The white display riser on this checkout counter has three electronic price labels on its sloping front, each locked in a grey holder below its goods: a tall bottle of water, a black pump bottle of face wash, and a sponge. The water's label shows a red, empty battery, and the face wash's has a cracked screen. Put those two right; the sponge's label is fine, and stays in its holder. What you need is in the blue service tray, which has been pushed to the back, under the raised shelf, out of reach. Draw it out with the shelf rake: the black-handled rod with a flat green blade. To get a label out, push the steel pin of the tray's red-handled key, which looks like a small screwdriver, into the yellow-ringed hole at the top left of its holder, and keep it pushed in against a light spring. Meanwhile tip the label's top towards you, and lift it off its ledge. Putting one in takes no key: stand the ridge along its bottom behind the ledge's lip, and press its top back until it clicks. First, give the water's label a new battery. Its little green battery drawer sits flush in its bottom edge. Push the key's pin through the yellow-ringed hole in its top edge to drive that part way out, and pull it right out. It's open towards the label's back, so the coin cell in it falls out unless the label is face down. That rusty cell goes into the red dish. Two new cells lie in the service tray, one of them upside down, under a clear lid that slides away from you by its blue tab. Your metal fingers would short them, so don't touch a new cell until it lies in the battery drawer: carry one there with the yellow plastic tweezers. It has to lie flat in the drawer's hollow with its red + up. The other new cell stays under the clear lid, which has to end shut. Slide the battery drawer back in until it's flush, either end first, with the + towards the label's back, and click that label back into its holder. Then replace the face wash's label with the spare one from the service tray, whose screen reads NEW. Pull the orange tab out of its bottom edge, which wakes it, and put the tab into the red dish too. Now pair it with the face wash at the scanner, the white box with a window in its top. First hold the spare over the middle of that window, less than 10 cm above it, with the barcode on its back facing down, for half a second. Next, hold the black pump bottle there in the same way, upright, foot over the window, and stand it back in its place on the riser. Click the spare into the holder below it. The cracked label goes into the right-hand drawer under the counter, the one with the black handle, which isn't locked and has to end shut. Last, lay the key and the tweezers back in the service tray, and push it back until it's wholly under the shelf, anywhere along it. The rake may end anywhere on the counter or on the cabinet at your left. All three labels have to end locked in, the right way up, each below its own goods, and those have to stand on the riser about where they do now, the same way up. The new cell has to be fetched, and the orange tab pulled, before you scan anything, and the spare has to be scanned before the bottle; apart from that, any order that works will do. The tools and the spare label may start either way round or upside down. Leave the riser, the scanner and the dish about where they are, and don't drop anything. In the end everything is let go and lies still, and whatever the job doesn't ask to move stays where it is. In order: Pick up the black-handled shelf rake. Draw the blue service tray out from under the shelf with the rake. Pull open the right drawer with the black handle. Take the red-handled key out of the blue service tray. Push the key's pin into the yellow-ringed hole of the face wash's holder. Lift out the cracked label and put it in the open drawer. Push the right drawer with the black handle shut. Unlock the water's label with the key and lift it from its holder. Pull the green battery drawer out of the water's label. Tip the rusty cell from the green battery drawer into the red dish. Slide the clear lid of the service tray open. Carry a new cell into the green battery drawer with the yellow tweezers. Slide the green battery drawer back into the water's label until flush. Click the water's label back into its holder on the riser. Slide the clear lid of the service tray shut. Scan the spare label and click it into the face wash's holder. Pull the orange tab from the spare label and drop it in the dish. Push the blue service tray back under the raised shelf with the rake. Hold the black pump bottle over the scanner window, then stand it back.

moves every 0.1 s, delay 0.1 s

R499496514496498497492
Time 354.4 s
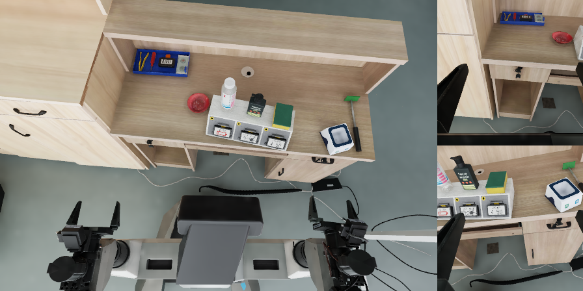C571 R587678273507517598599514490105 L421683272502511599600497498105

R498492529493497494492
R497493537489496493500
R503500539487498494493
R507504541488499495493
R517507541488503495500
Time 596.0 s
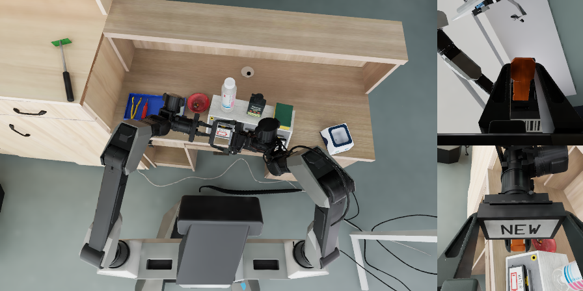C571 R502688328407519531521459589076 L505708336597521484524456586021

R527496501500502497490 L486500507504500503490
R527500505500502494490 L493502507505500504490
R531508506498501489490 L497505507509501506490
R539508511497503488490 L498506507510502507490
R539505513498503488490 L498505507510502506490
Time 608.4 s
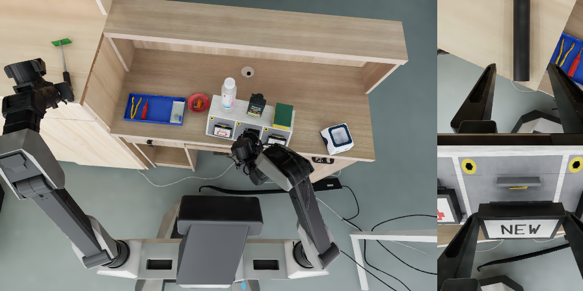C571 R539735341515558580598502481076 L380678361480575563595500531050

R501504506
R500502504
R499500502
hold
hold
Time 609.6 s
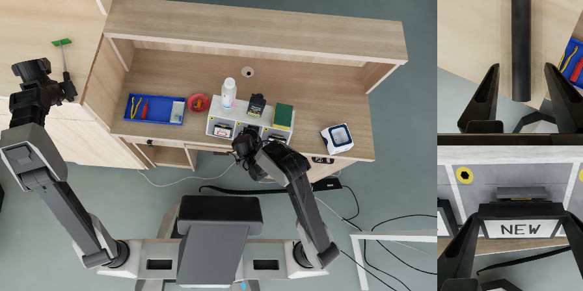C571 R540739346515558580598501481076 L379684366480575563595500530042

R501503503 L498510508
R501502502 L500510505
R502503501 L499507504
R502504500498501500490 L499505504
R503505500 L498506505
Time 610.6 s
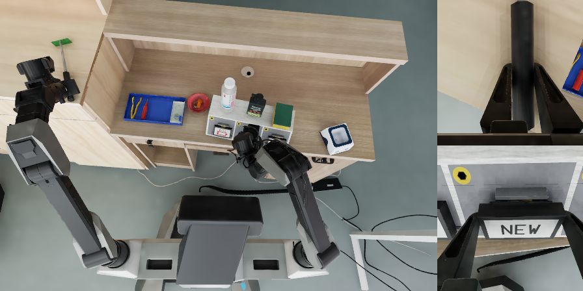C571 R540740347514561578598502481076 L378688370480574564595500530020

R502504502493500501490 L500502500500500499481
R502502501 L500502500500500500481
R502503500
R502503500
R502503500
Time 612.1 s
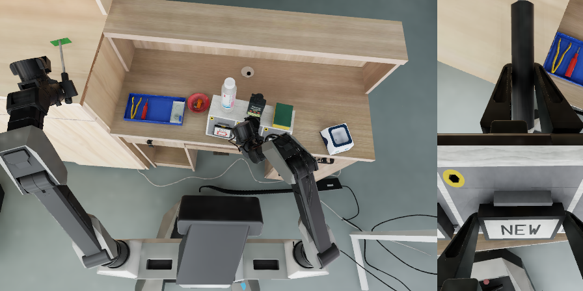C571 R540742348512578562598501480076 L383680362482576562596500527020

R503507503496501501490 L513485480500503501490
R503507503 L513487480500503500490
R503507503 L515488474499504500490
R503507503 L519487467498504500490
R503507503 L513486479
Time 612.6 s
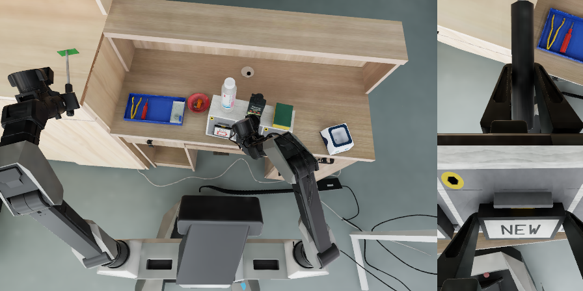C571 R540742348511580559598501480076 L390675349486578561598500522020

R502505502 L514489479500503500490
R501503501502500501490 L516492473499504500490
R501502501 L520493467498505500490
R500502501 L514491479501503500490
R500501500502501500490 L515498480500503500490
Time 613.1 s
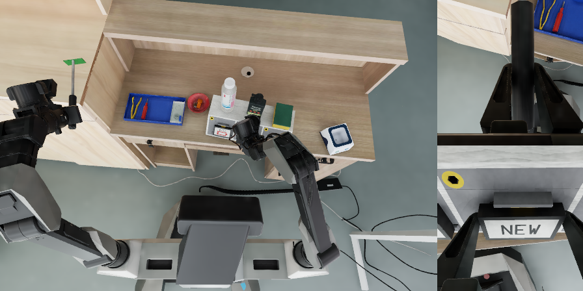C571 R540742348511579560598501481076 L397671337489579560599501517020

R500499499503500500490 L519505476499504500490
R499498498503500500490 L523508470498505500490
R499498499 L523510473500505500490
R499499499 L523517476499505500490
L523523476498505500490
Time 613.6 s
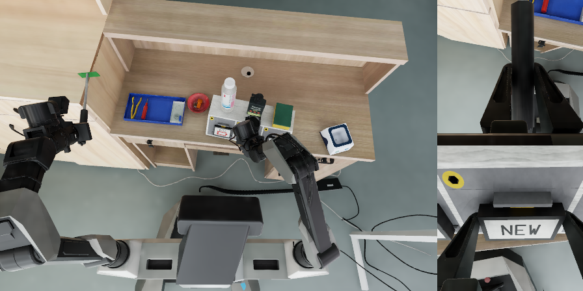C571 R540742348511578562598502480076 L406675325494580559600500510020

L514514485499503500490
L513516488499502500490
L514522490500502500490
L519530485498504499490
L512520489499503499490
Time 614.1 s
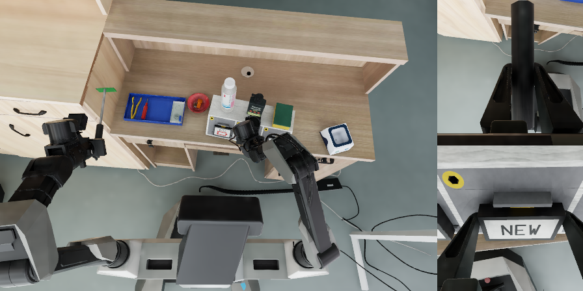C571 R540742348511578562598502480076 L414686318498582557600500504020

L511520492499502500490
L513525494500502500490
L517533491498504500490
L511524492498503500490
L511524493498502500490
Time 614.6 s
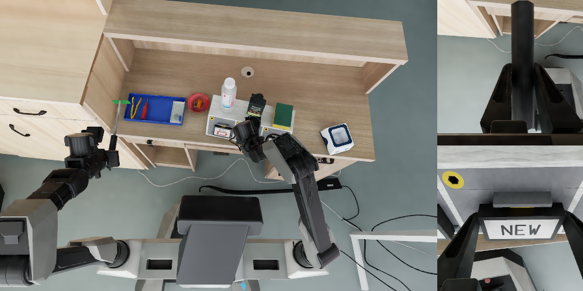C571 R540742348511577562598502480076 L420698313501583556600500499020

L512528494499502500490
L516535492498503500490
L510526492497502500490
L510524494498502500490
L512527495499502499490
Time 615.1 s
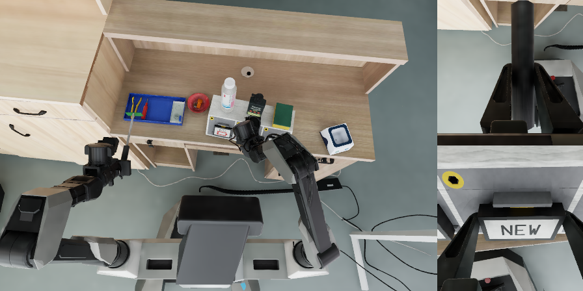C571 R540742348511577562598502480076 L425710310502584554600500496020

L515533493498503499490
L510527491497502500490
L508520494499502500490
L507517496
L507517496499501500490
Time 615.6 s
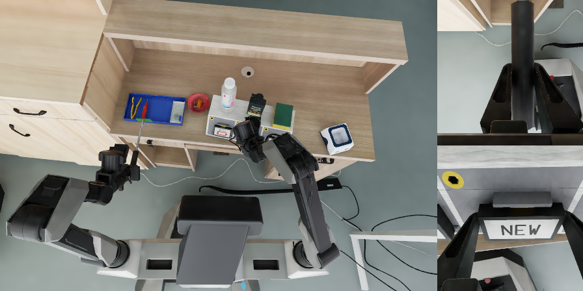C571 R540742348511577562598502480076 L430721308505584554600499492020

L506516495
L505511498499501500490
L504509498
L503508499
L503508498499501500490
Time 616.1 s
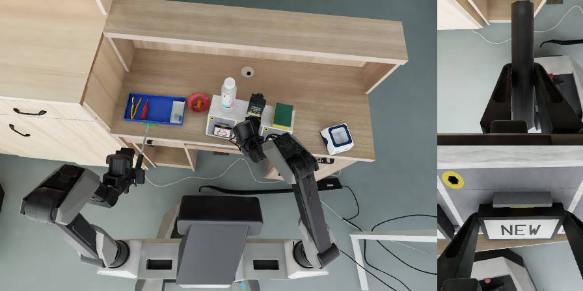C571 R541742348511577562598502480076 L433727307506585553600499491020

L503508498
L503507499
L502505499
L501502499
hold
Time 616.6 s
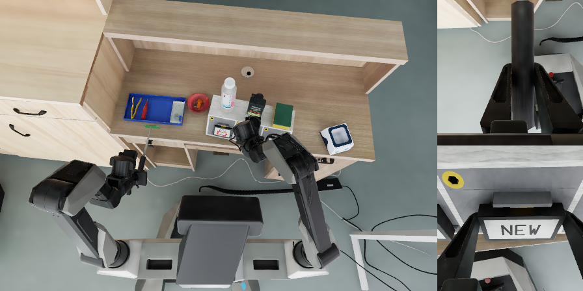C571 R541742348511577562598502480076 L434730306507585552599499489020

hold
hold
hold
R499499500500500499515 L502514503
R499499500500500499515 L505528506
R498488490500500500513 L505531506
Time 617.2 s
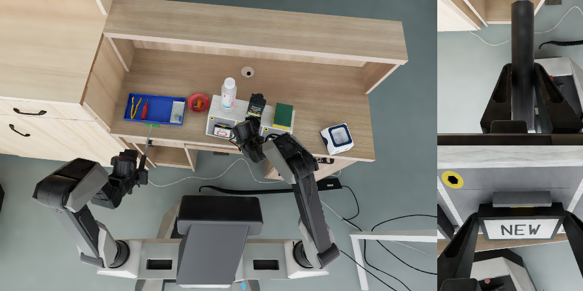C571 R540742348512577562598501480082 L435732308507584554599499490020

R498477483 L503523509
R497475483 L502511511
R498470501508499499500 L502506516
R502466514514500497500 L501505517
R503475513511501498500 L500503515
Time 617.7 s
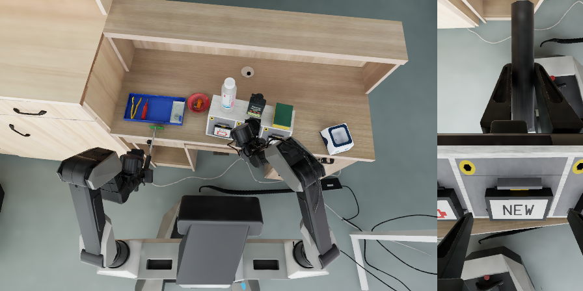C571 R539734343512576564598501480089 L436741310506586551599499490020

R504479518512501499500 L500502515
R507479526515501497500 L500501516501499501490
R507486520511501498500 L500500514
R508487520511501497500 L501499515
R508483524513501496500 L501500518500499500490
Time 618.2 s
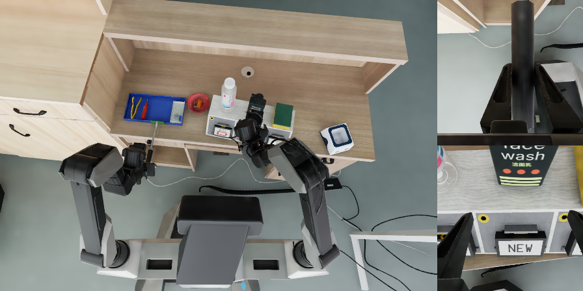C571 R541720353515557581598501480089 L437742317506586551600499490020

R507487521511502498500 L501499518
R506498510504502499500 L502499527502498499490
R503504503 L502500536503498499490
R502503502 L502500532503498500490
R502502502 L501499532503498500490
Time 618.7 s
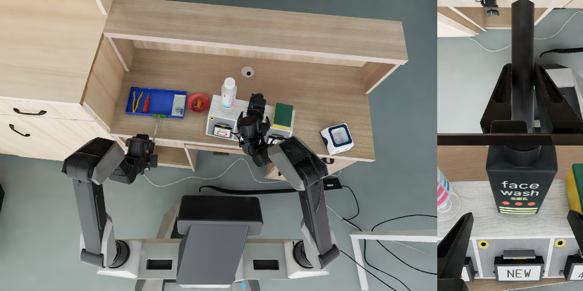C571 R542716359518547587598501479089 L439743326505586551600499491020

R502503501 L502500535
R502503501 L502499532503499499490
R502502501 L500499534503499499490
R502501501 L499500536
L499498533504499500490
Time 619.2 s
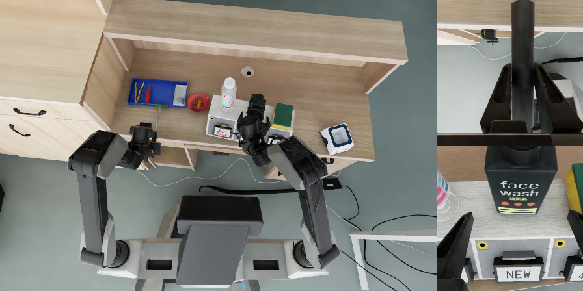C571 R543716359518547586598501479089 L440744339504586552600500493020

L499498533504499500490
L500500535
L499498533503500500490
L498498534503500500490
L497500536502501500490
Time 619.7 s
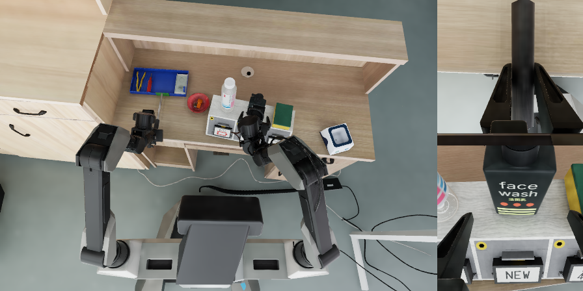C571 R543717359518547586598501479089 L441745353503585553600500494020

L497497532504500499490
L497498532504500499490
L497500533
L497496529503501500490
L497497526
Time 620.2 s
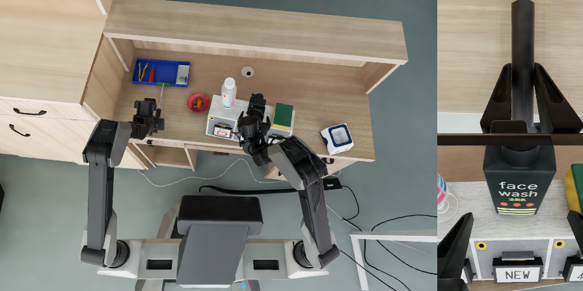C571 R543717359519547586598501479089 L441746366505584555600500492020

L497499523502501500490
L497497526503501500490
L496497522
L496497518
L497497516503501499490
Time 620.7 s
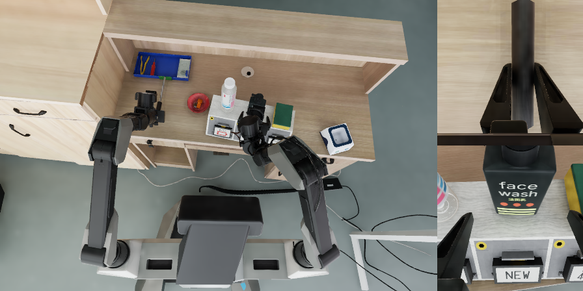C571 R543717359519547586598501479089 L441746375505583555600500491020

L497497511
L497497510
L497497511
L497497513
L496497513
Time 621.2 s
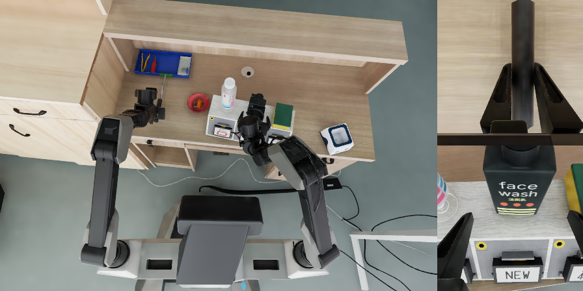C571 R543717359519547586598501479089 L441747378506583556599499490020

L496497510
L497496507
L497497505
L497497504
L497497504
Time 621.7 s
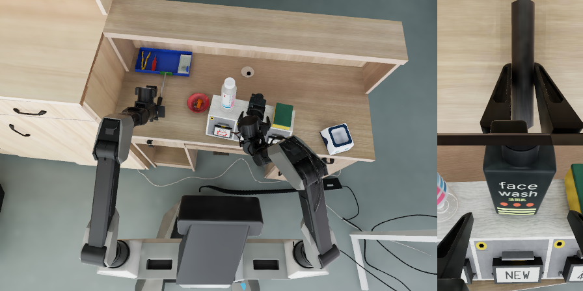C571 R543717359519547586598501479089 L441747380506583556599499490020

L497497504
L497497504
L498497503
L499497502
L500498501
L500498501
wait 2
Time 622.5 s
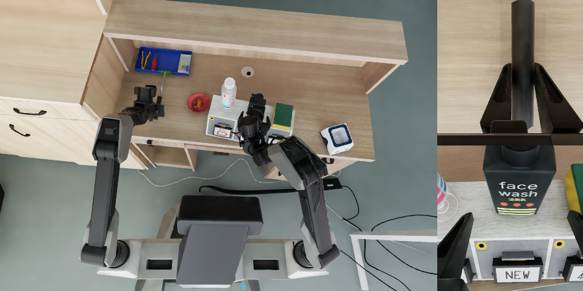C571 R543717359519547586598501479089 L441747381506582556599499490020

hold
R502507512500502500500 L499505495504501500490
R504513523500504500500 L498511490508500500490
R506517526500504500493 L498518484507500500490
R505518522499503499493 L499524479503500500490
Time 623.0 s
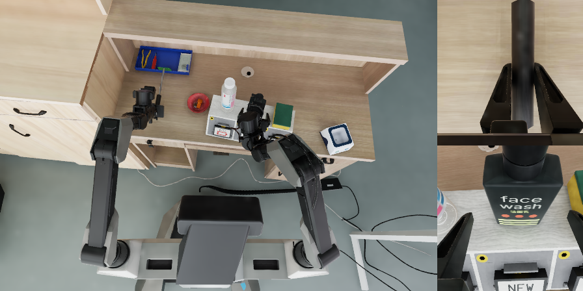C571 R544718364521546586597501476088 L440746382507576565599499490020

R504514517499502499493 L500522482
R504511514 L500517486
R503507507500500500460 L501512490498501500526
R501504502500500500460 L501508494498501500526
R499502500500500500460 L500508494497501501522
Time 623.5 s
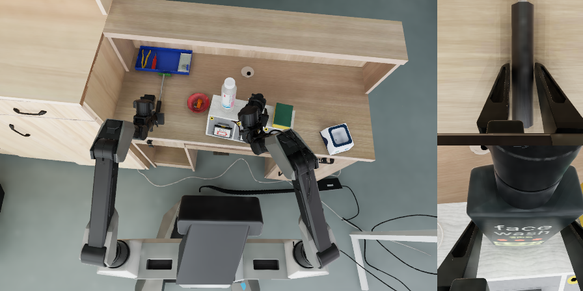C571 R546723371523547585596500474065 L440751378508573568599499490032

R499501500500500500460 L500508494497500501505
R499501500499500500460 L500508493497500501500
R499502500499500500460 L501509493497500500500
L501507495
L501504497
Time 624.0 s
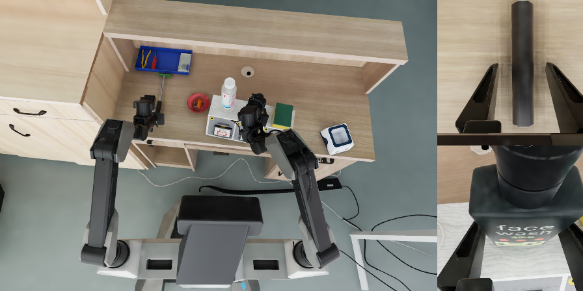C571 R546723371523547585596500474062 L440751377508573568599500489045

L501503498
L501490489
L500478480
L500471478
L501465481
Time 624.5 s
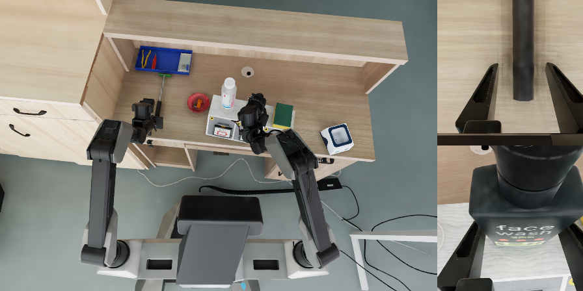C571 R546723371523547585596500473062 L439749371507575565599499490045

L501468478502500500500
L500472479
L500470481503501499500
L500467481503500499500
L500468482503500500500
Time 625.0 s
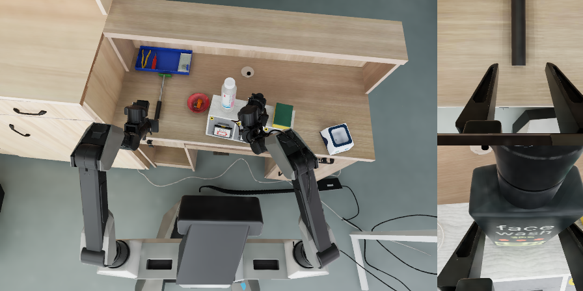C571 R546723371523547585596500473062 L438735362507573568599500490045

L501467483504500500500
L500468482504500500500
L500470483504501499500
L500480490
L500485492
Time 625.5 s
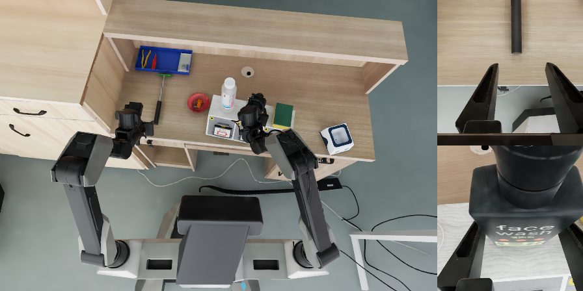C571 R546723371523547585596500473062 L437721354508569572599500489045

L500485492501500500500
L500485491
L501485493502500500500
L502489494
L502491495
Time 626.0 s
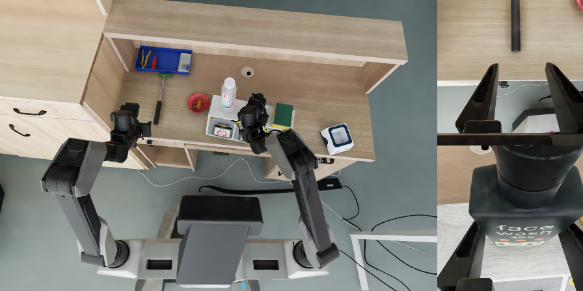C571 R546723371524547585596500473062 L437715351508568573599499489045

L501492496501500500500
L500492496
L501492495
L501493496502500499500
L501496498
